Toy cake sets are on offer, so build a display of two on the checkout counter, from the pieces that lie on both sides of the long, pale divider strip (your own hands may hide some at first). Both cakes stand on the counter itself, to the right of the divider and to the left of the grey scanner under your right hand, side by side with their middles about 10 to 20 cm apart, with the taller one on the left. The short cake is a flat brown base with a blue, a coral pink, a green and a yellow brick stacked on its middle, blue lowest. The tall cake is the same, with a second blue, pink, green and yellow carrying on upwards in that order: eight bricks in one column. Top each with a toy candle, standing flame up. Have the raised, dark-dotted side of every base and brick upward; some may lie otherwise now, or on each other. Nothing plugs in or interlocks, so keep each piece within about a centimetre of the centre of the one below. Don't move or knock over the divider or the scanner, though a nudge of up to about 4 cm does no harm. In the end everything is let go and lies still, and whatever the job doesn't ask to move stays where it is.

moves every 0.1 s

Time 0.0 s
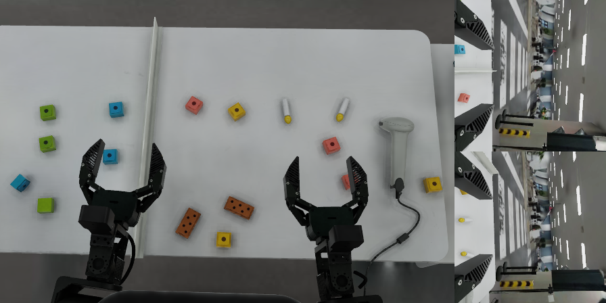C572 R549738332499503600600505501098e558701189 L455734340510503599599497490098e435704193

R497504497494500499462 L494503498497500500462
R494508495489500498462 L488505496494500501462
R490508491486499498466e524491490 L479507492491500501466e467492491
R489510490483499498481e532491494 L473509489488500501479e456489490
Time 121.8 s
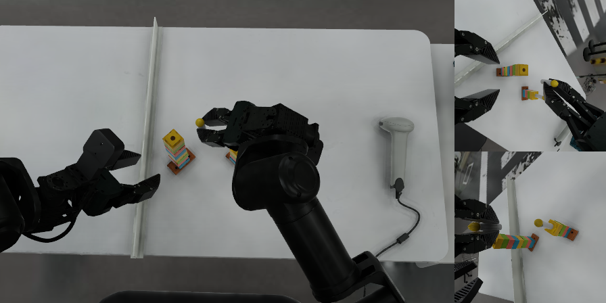C572 R490739341446579530467513407013e554704247 L463743322546576545570500428051e371659247

R487493495495503505490
R494496498497502503490e509496509
R495497498497502502490e514495512
R497496500498502501490
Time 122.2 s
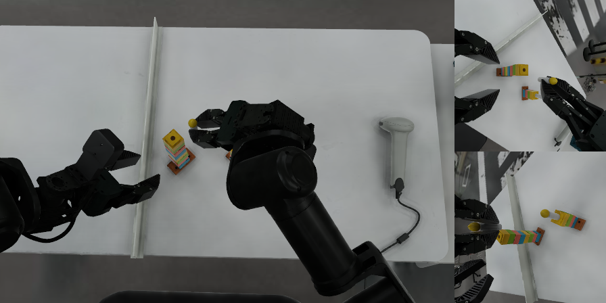C572 R487738340444578527463506407013e555703250 L463743322546576545570500428051e371659246

R493495498498501502490
R493497497497502503490
R493497497497502503490e507496509
R494497497497502502490e511494512
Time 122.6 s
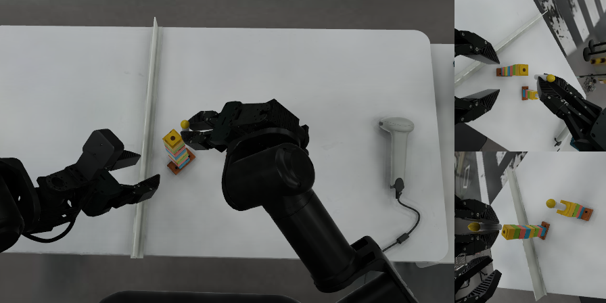C572 R483737339441576526460500408013e555702252 L463743322546576545570500428051e371659246

R500497501
R499498501
hold
hold
R496502499
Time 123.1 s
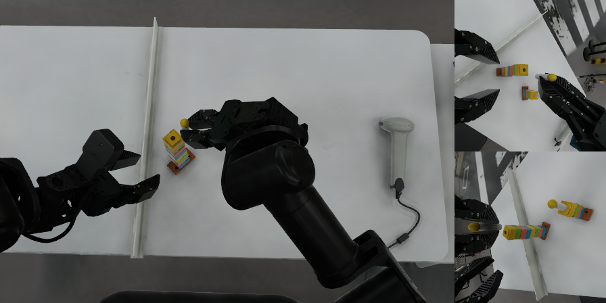C572 R483736339441577526460500408013e556701254 L463743322546576545570500428051e371659246

R491505498
R487507497
R487509497e501498504
R489510497e505497505
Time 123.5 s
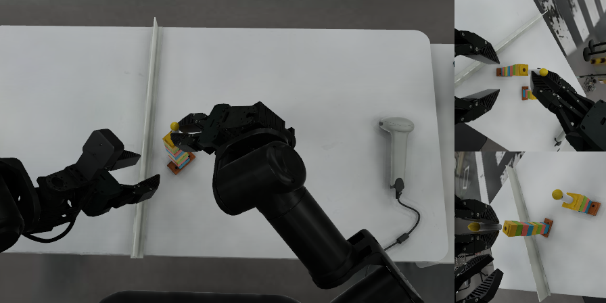C572 R478739338441576526460500408013e555701254 L463743322546576545570500428051e371659246

R494509500
R496509500
R495508499
R497507498e507498503
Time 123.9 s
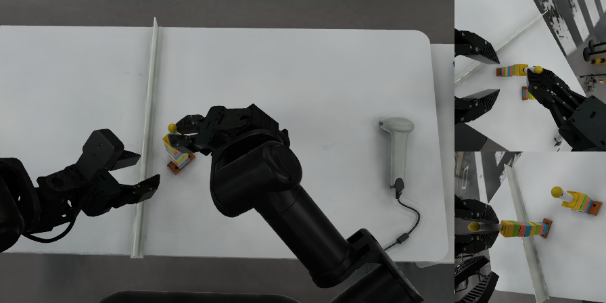C572 R476742339441577526460500408013e555701254 L463743322546576545570500428051e371659246

R498506498e509497505
R502502501
hold
R500500500499500500528
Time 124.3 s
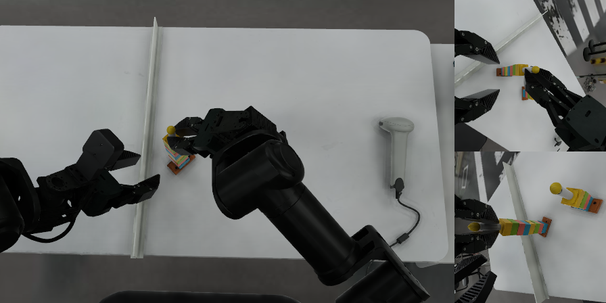C572 R476743338441577526460500408015e557700255 L463743322546576545570500428051e371659246

R501500500500500501528
R500500500500500501523
R501501499499500500510
hold
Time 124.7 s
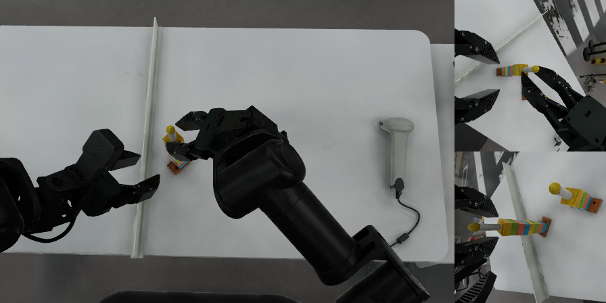C572 R476744338441577526460500408039e557700255 L463743322546576545570500428051e371659246

hold
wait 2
R501496499
R503493499
R508486499
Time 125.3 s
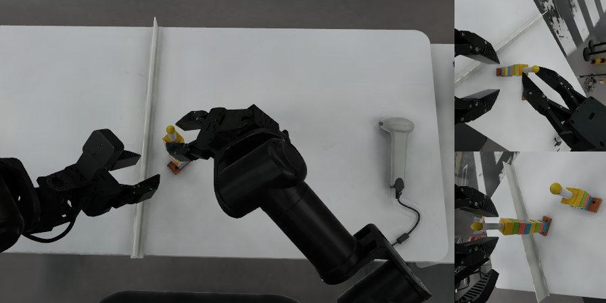C572 R477742338441577525460499408040e558700256 L463743322546576545570500428051e371659246

R511481497
R515477498
R519475498
R525479499
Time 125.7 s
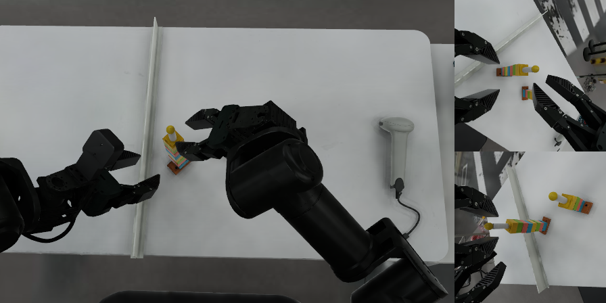C572 R483733335441577524461498408040e563698257 L463743322546576545570500428051e371659246

R526484501
R518491502
R515494501
R515494499
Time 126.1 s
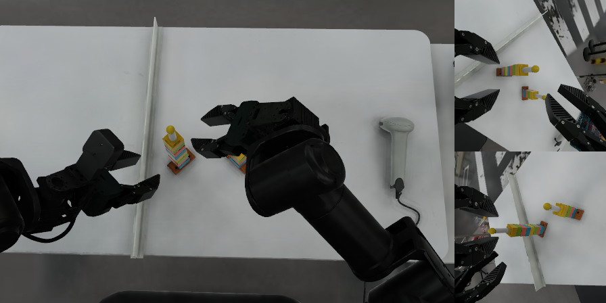C572 R491729335441577525461499408040e569697257 L463743322546576545570500428051e371659246

R515495500
R512496499
R510497500
R508498500e502502496
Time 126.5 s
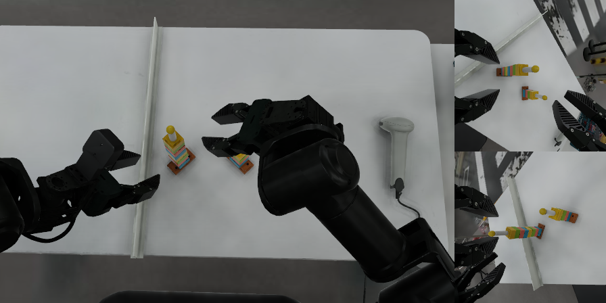C572 R495727335441577525460499408040e573696256 L463743322546576545570500428051e371659246

R507498499e502502495
R506498499
R507497500
R506498500
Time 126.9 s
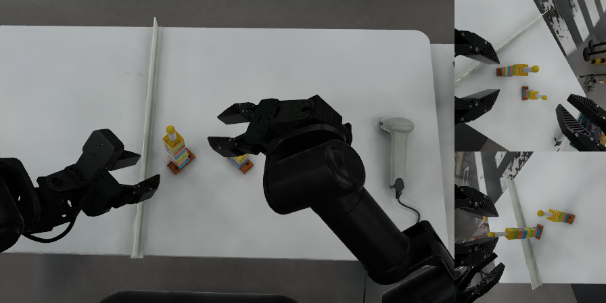C572 R498727335441577525460499408040e574697255 L463743322546576545570500428051e371659246

R503499500
hold
hold
hold
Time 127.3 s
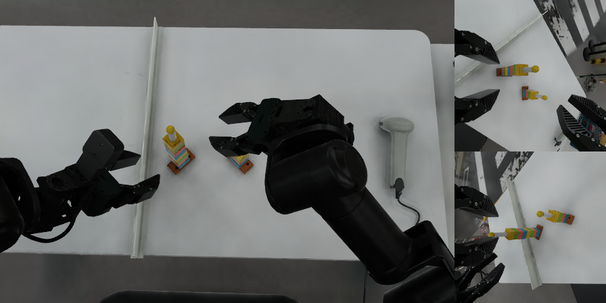C572 R498726335441577525460499408040e574697255 L463743322546576545570500428051e371659246

hold
hold
hold
hold
